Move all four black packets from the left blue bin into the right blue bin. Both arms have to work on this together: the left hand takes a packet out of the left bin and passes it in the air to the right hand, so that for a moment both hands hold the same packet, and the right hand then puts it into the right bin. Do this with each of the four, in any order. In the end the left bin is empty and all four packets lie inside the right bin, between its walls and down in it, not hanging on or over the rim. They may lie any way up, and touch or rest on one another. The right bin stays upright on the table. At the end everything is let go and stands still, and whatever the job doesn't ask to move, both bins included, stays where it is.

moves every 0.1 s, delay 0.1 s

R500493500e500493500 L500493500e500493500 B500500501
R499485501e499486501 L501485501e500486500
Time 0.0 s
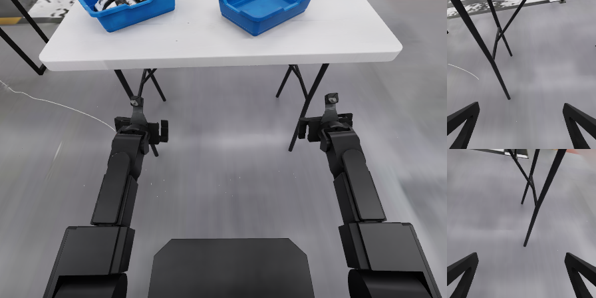C560 R578629354510552585599483498099e583606236 L441630353492554584599514500099e433607236

R499478501e499479501 L501478501e500479500
R499473500e500473500 L501473500e500473500
R499469500e500469500 L500468500e500469500
R500465500e500465500 L501465500e500465500
R499462501e499462500 L501462501e500461500
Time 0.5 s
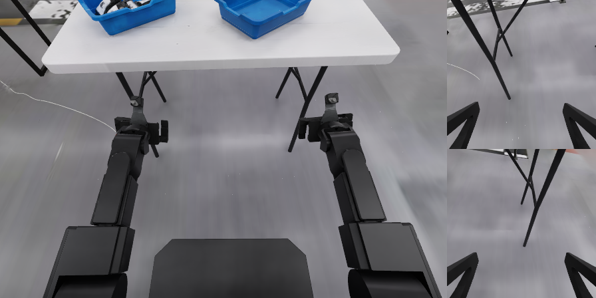C561 R578630350510553584599483498099e582607232 L440631348492555583599514501099e433608232

R499457502e499458500 L502458502e501458500
R499457501e499454500 L501457502e501454500
R499456502e498450500 L501456502e501450500
R498456502e497446500 L500456503e501446500
R498455502e496443500 L500455503e502442500
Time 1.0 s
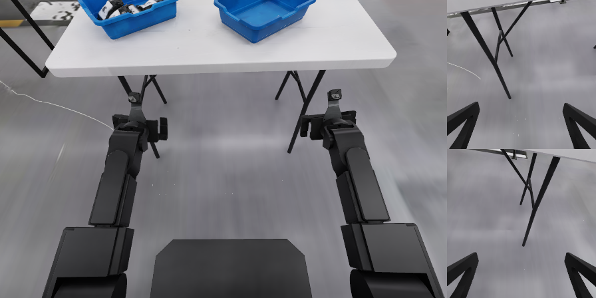C560 R575625356511554584599483498099e580606238 L438625354492555583599513501099e430606238

R498455503e495439500 L500455503e503438500
R498454504e493435500 L500454504e505435500
R498461504e491439499 L500461504e506438499
R498467504e490442499 L500468504e507441499
R499466503e490438498 L500468503e507438498
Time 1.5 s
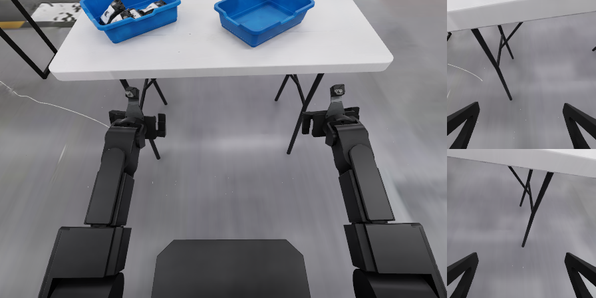C561 R575624350510553584599483498099e582608233 L438624348491555583599514501099e429608233

R499470502e490441498 L500471502e507441498
R499466503e490437498 L500466503e507437498
R499469502e490440498 L500470502e507440498
R499464503e490436498 L500465503e507436498
R499468502e490439498 L500469502e507439498
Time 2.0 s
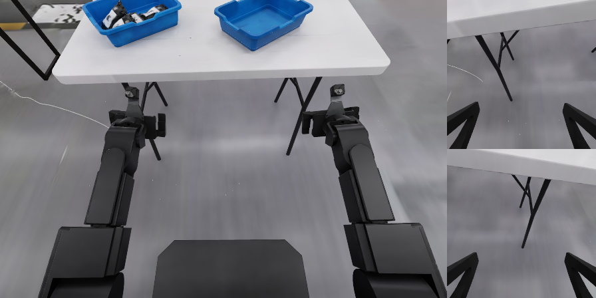C560 R575621353509554584599483500099e584605237 L438621350490555583599514503099e431605234

R499470503e490442498 L500471503e507442498
R499466503e490438498 L500468503e507438498
R500470502e490441498 L500470502e507441498
R499466503e490437498 L500466503e507437498
R499469502e490440498 L500470502e507440498
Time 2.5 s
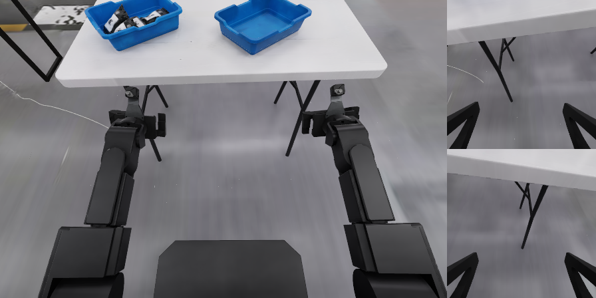C561 R575623354510553584599483499099e582607237 L438623352491554583599514502099e429608236

R499465503e490436498 L500466503e507436498
R499468503e490439498 L500469502e507439498
R499470503e490442498 L500472503e507442498
R499467503e490438498 L500468503e507438498
R499470502e490441498 L500470502e507441498
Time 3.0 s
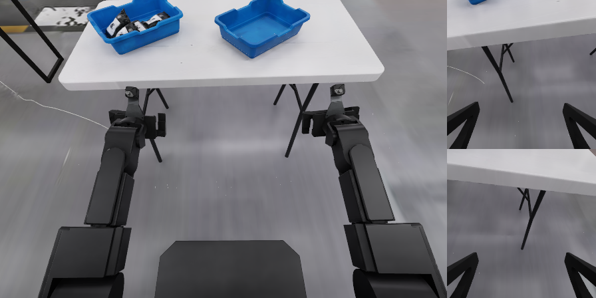C560 R579621351510553584599483498099e586605234 L442621350492554584599514501099e433606234

R499466502e490437498 L500466503e507437498
R499469502e490440498 L500470502e507440498
R499465503e490436498 L500465503e507436498
R499468502e490439498 L500469502e507439498
R499470503e490442498 L500472503e507442498
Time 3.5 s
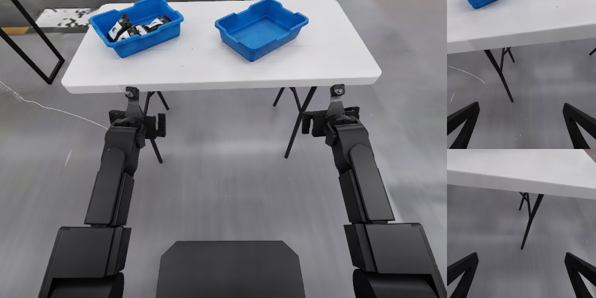C560 R576619355511554584599483498099e582603238 L439619354492555583599514501099e429604238

R499467503e490438498 L500468503e507438498
R499470502e490441498 L500470502e507441498
R499466502e490437498 L500466502e507437498
R499469502e490440498 L500470502e507440498
R499465503e490436498 L500466503e507436498
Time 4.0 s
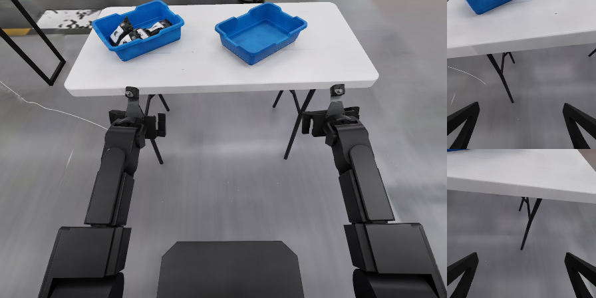C560 R576622351510553584599483499099e583606234 L439622349491555583599514502099e430607233

R499468503e490439498 L500469502e507439498
R499470503e490442498 L500472503e507442498
R499467503e490438498 L500468503e507438498
R499470502e490441498 L500471502e507441498
R499466502e490437498 L500466502e507437498
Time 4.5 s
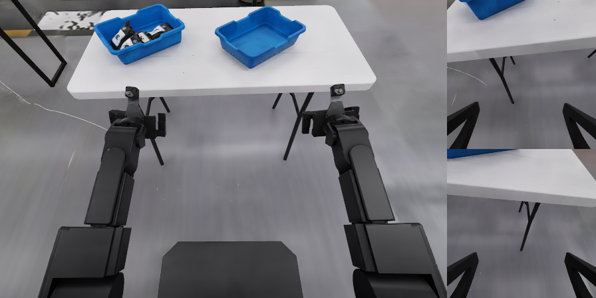C560 R580621349510553584599483499099e588606232 L443622347491554583599514502099e435607231

R499470502e490440498 L500470502e507440498
R499468503e490439498 L500469503e507439498
R499471502e490442498 L500472502e507442498
R499474502e490445498 L500474502e507445498
R500477502e490448498 L500477502e507448498
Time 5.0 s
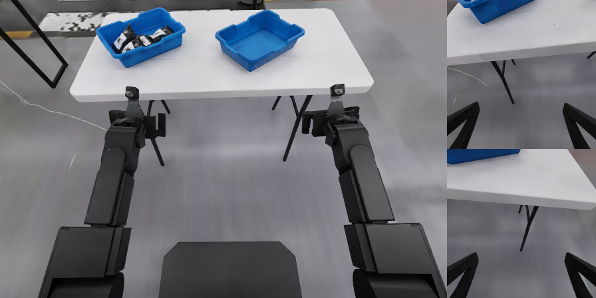C560 R575619352510553584599483499099e583603235 L438619350491554584599514502099e430604234

R500479501e491451498 L499481501e507451498
R500483501e492454498 L500482501e507454498
R500484500e492457498 L501482500e507456498
R500484500e492460498 L501482500e506459498
R500483500e493463498 L500483500e506462498
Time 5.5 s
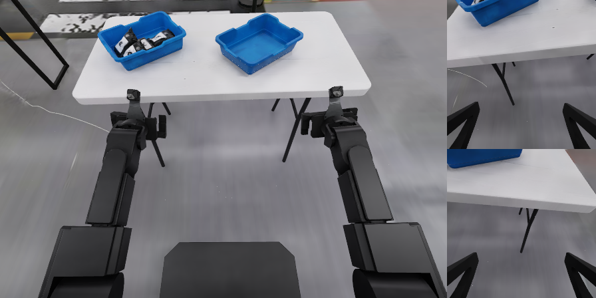C560 R573622352510552585599483498099e579605234 L436623352493554584599514500099e427605235

R501484500e494465498 L500484499e506465498
R501483500e495468499 L500484499e506468498
R500483500e496471499 L501483500e505471499
R500483500e497473499 L502483500e505474499
R500483500e498476499 L502483500e504476499
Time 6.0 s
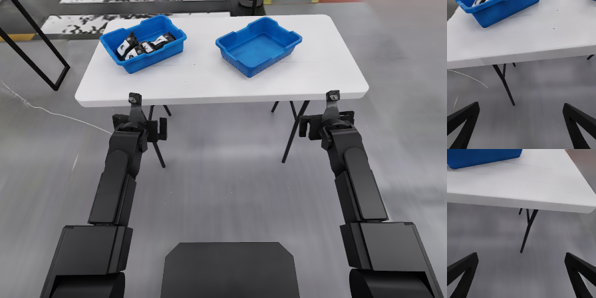C560 R577626355509552585599483500099e584606237 L440627353491554584599514501099e433606236

R500483499e499479499 L500483500e502479500
R500483500e499482499 L500484500e501481500
R500486500e499484500 L500486500e500484500
R500488500e500487500 L500490500e500487500
R500491500e500490500 L500493500
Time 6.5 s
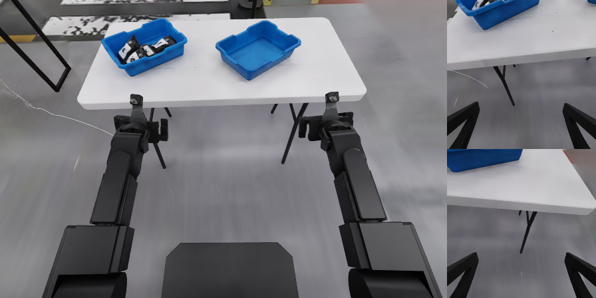C560 R576628354509552585599483500099e582606236 L439628351491554584599514501099e432607234

R499494501 L501496500
R499496501 L500497500
R499497501 L501498501
R499498500
R499498500
R499498500
R499497501
R499498500
R500498500
R500498500
R500498500
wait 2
R499494491494497504469 L498498498497506501478
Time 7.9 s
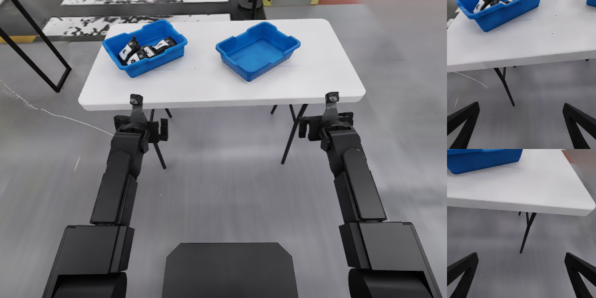C561 R574630355509552585599483500099e582608237 L437630352491553584599514502099e430608234

R498489481488493508469 L496495497494513503478
R503478479490493508483 L488490498494514504490
R509478478490494507500 L483487500495514506500
R503481477489493508500 L490482503496515504500
R502482477489493508500 L493483504496515504500
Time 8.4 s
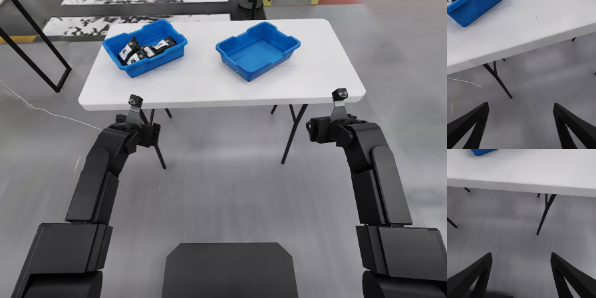C561 R571627345489571570599501515067e587606235 L437632349508564577596515477077e420604235

R503482477489493508500 L489485503496515505500
R503482477488493508500 L490487501495515504500
R503482477488493508500 L487490501494514505500
R503481480489493508500 L488491501494514504500
R503481480489493508500e532482501 L488490501494514504500
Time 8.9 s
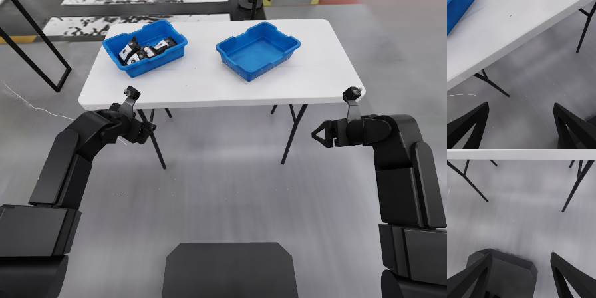C561 R569622332466582546594525525067e594603234 L436627348526572565585516449077e407596242

R502481481489493508500e538478502 L487491501494514505500
R504483478489490504500 L487491501494514505500
R497483479489491507500 L488491500493513504500
R494482481489492509500e547462506 L487491500493513504500
R504483479488490505500e553453507 L487491501494514504500
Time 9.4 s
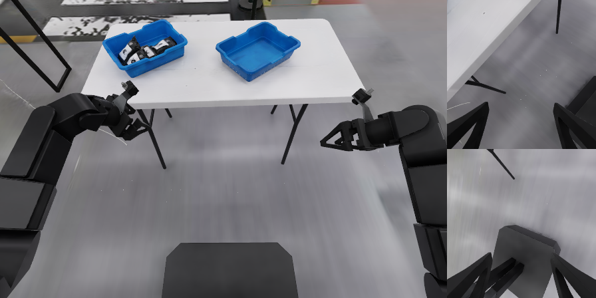C561 R568615320445581519582549528067e609594234 L435624347538580547566512426077e398586251

R505483479488490505500 L486491501494513504500
R498485479488491507500 L486491500493513504500
R495488480488492507500e527465508 L487493500494512504500
R502490483490493504500e526464508 L486493502495509504500
R505490488492494502500 L488494500495507503500
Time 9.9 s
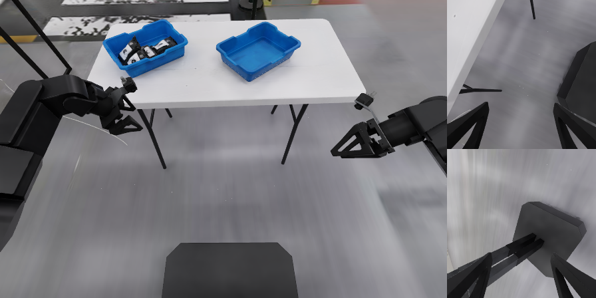C561 R567608308433573492570567526067e627577237 L433622346543586527543506410077e394577262

R501495493495497502500 L490495501498503502500
R498497495496498503500 L490494501498503501500
R499496493495498503500e513477507 L490495499498504502500
R502496494495498502500e514473508 L490492503498503502500
R509496495496497499500 L491493501498504502500e492481508
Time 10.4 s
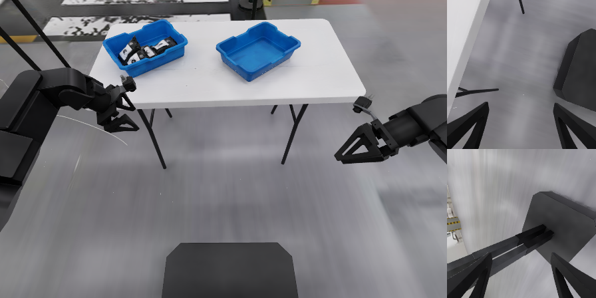C561 R566605303429568481563573524067e632569240 L432621345543588518534502406077e393572267

R503496497496498502500 L491493501499503501500e491480508
R499497494495498503500e507483507 L487494499498503503500
R500497497497499502500e509478508 L489494499498502502500
R508499498 L493495502
R505498501 L494495501
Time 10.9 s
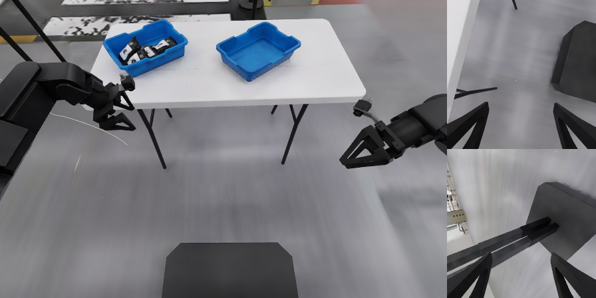C561 R567603300428565474561576522067e636561242 L430620345543590512528500404077e392567271

L495495501
L496495501
L496495501
L495495501
R501499502 L496496501
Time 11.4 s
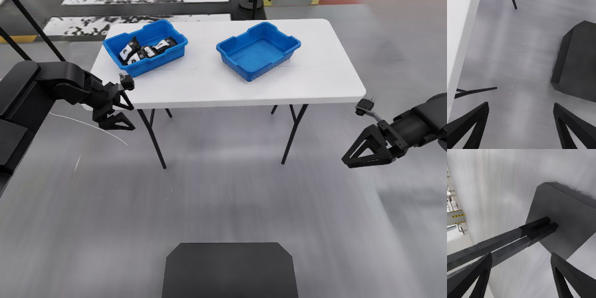C561 R567603300428565474561576522067e637560242 L430620345543590512528500404077e392567271

R501498502 L498497500
R500498501
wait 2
B505499502
B510498504
B515497505
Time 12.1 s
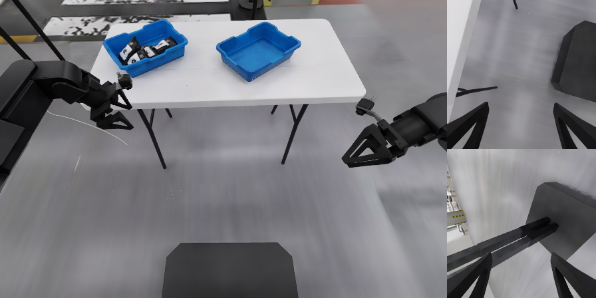C561 R567603301428565474561576522067e637560243 L429619345542590512528500404077e391566271

B518496505
B520495505
B520494506
B520494506
B520494506
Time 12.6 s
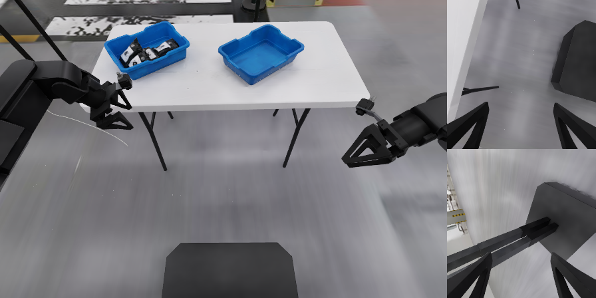C560 R567600299428565475561576521067e636557240 L429616344542590512527500404077e391563270

B519494506
B519494506
B519494506
B519494505
B520495506
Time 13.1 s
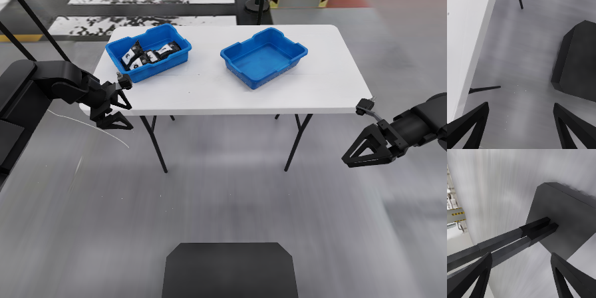C560 R567602301428565475561576521067e636558243 L429618346542590512527500404077e391565273

B520495506
B520495506
B520494506
B519494506
B519494506
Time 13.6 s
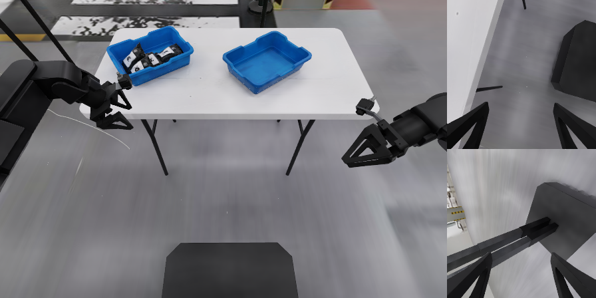C560 R568602299428565475561576521067e636559240 L430618344542590512527500404077e392566271

B519494506
B520494505
B520494505
B520494506
B520494506
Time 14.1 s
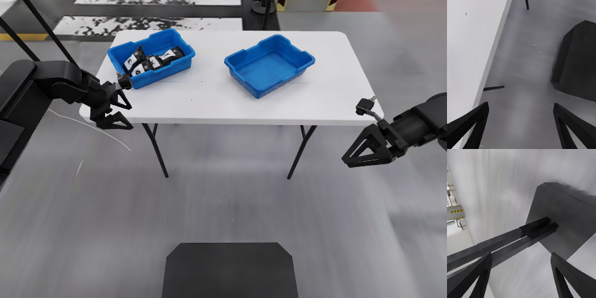C560 R568601300428565475561576521067e637557241 L431617346542590512527500404077e392564273

B520495506
B519495506
B519495506
B519494506
B519494506
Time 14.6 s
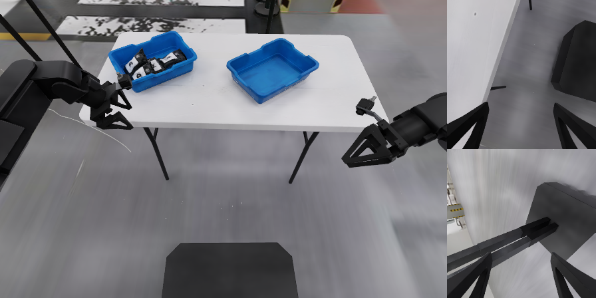C560 R567599303428565475561576521067e636555244 L429615349542590512527500404077e391562275

B520494506
B520494505
B520494505
B520494506
B519494506
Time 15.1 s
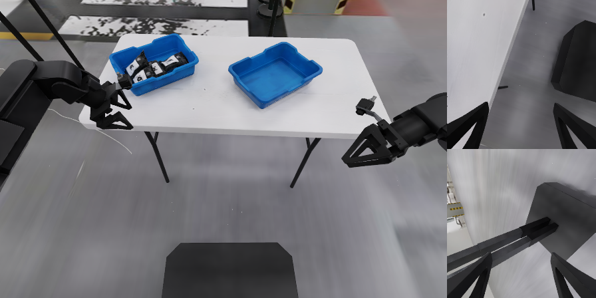C561 R568603299428565474561576522067e637560241 L430619344542590512528500404077e392566270

B519494506
B519495506
B519495506
B520495506
B520494506
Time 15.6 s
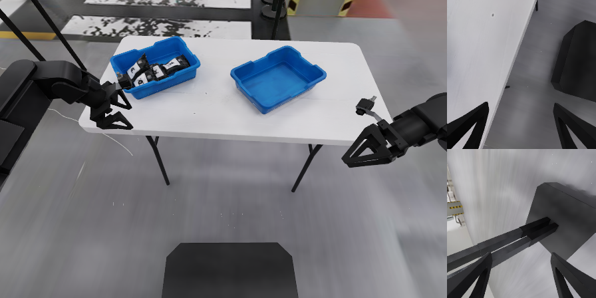C560 R568602299428565475561576521067e637559240 L430618344542590512527500404077e392565270

B520494506
B520494506
B519494506
B519494506
B519494506
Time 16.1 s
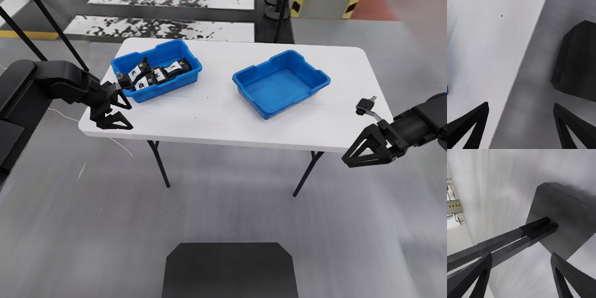C560 R569600299428565474561576522067e639557241 L431616343542590512528500404077e393563269

B519494505
B520494506
B520494506
B520494506
B520495506
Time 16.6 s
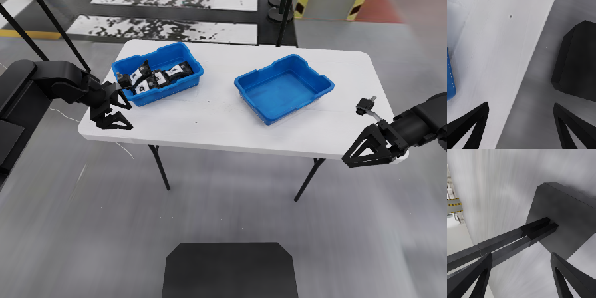C561 R572606300428565474561576522067e641563242 L434622344542590512528500404077e396569270

B519495506
B519495506
B519494506
B519494506
B519494506
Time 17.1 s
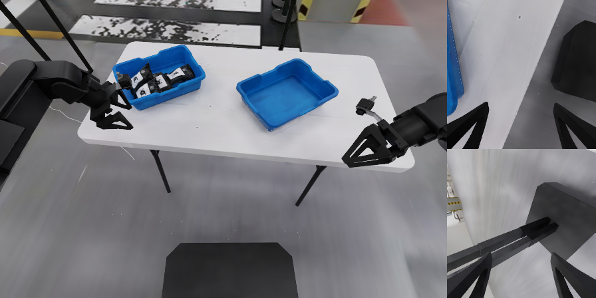C561 R568602300428565474561576522067e638559243 L429618343542590513529500404077e392565269

B519494505
B519494505
B520494506
B520494506
B520494506
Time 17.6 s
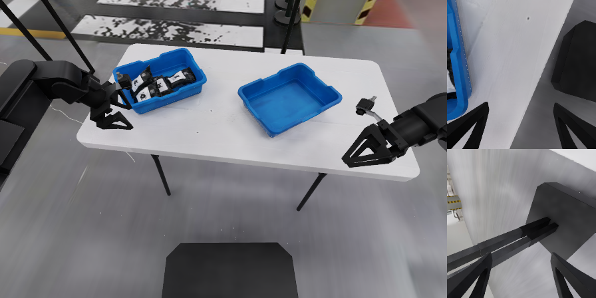C560 R567604301428565474561576522067e637561243 L429620344542590512529500404077e392567270

B520494506
B519494506
B519494506
B519494506
B519495506
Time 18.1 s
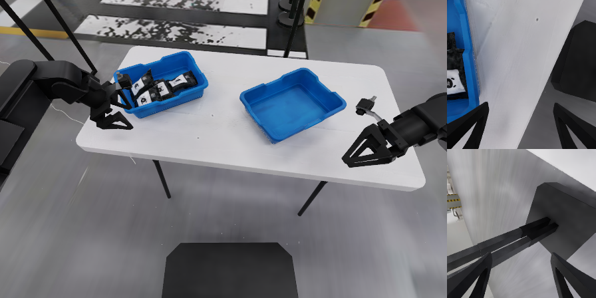C560 R568600299428565474561576522067e637557241 L430616343542590512528500404077e392563269

B519495506
B520495505
B520494506
B520494506
B519494506
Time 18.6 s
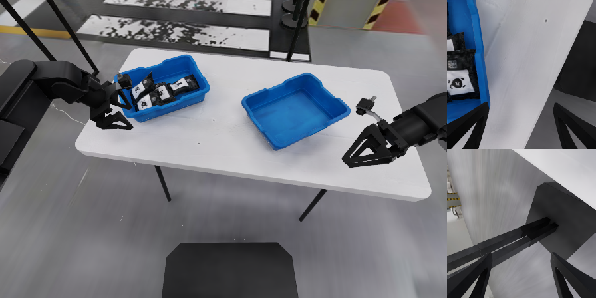C561 R570602299428565474561576522067e639558241 L431618344542590512528500404077e394565270

B519494506
B519494506
B519494506
B519494506
B519494506
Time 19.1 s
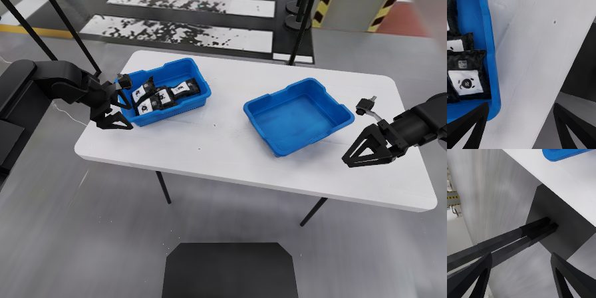C560 R569602304428565475561576521067e637558245 L431618350542590512527500404077e393565276

B519494505
B519494505
B520494506
B520495506
B520495506
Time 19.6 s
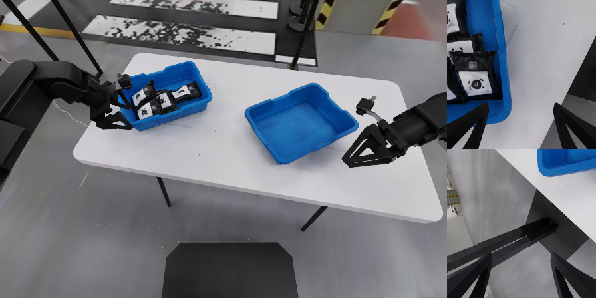C560 R568602299428565475561576522067e637559241 L430618344542590512528500404077e392565270

B519495506
B519495506
B519495506
B519495506
B520495505
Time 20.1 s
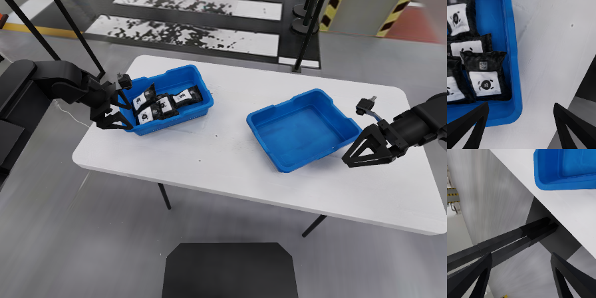C560 R569600301428565475561576522067e638557243 L431616346542590512528500404077e393563272

B520495505
B520495506
B520495506
B519495506
B519495506
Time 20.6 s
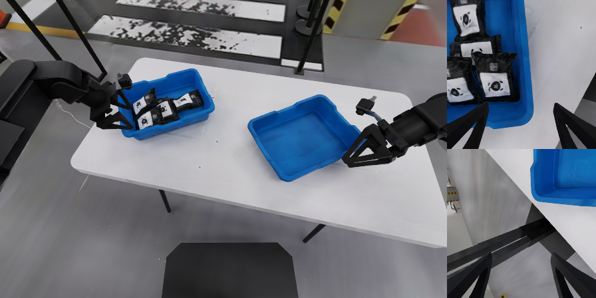C560 R569601297428565476561576521067e637558237 L431618343543590511526500404077e393565270

B519495506
B519495506
B520496506
B520496506
B520496505
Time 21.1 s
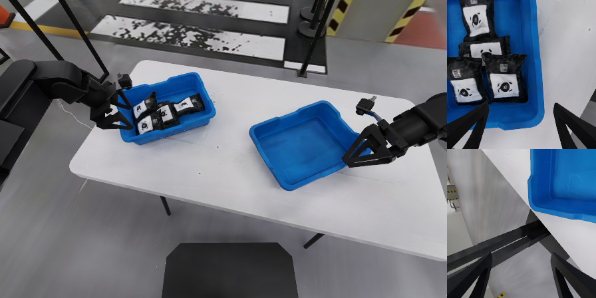C560 R569601300428565474561576522067e638558242 L430617344542590512528500404077e393565270

B520496505
B520496506
B520496506
B520497506
B520497506
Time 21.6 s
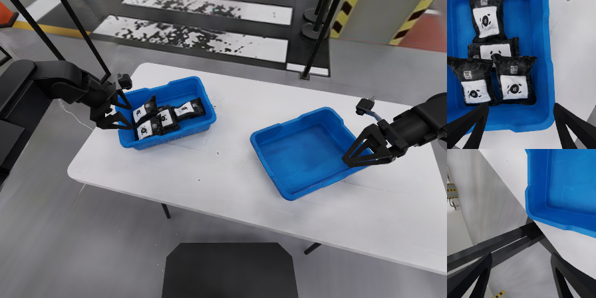C560 R568600301428565475561576521067e637557242 L430616347542590512527500404077e392563273

B520497506
B520497506
B520497506
B520497506
B520497505
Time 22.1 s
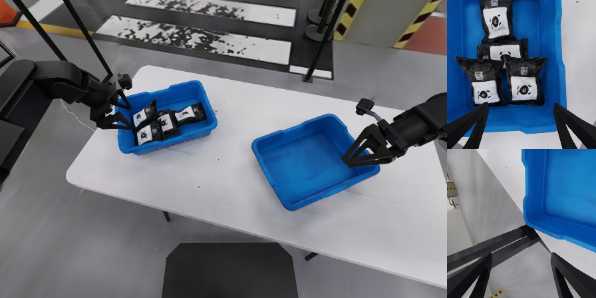C560 R567601300428565475561576521067e636558241 L430617346542590512527500404077e391564273

B520497506
B520497506
B520497506
B520497506
B520497505
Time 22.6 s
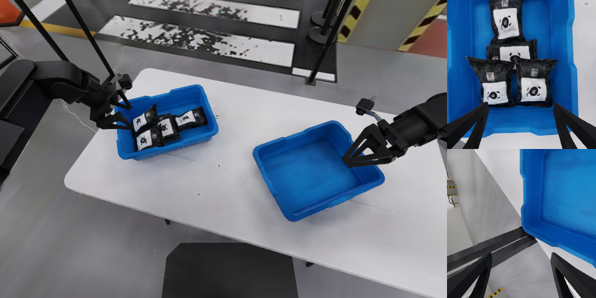C560 R568602298428565475561576521067e637559238 L431618344542590512527500404077e392565270

B520497505
B520497506
B520497506
B520497506
B520497506
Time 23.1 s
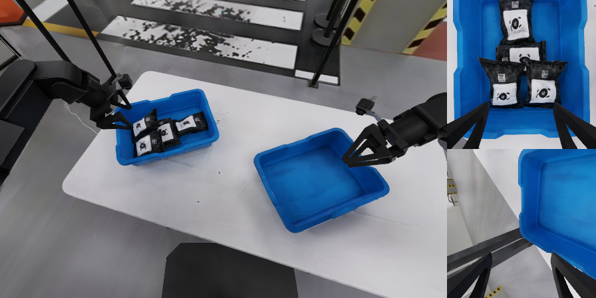C560 R571600301428565474561576522067e640557243 L433616345542590512528500404077e395563271

B520497506
B520497506
B520497506
B520497506
B520497506
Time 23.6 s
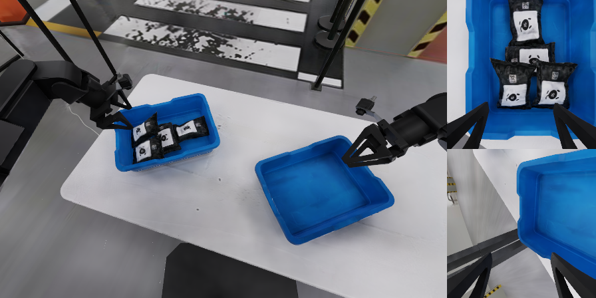C560 R569603299428565475561576521067e638560240 L431619344542590512527500404077e393566270

B515498504
B510499502
B506500501
hold
hold
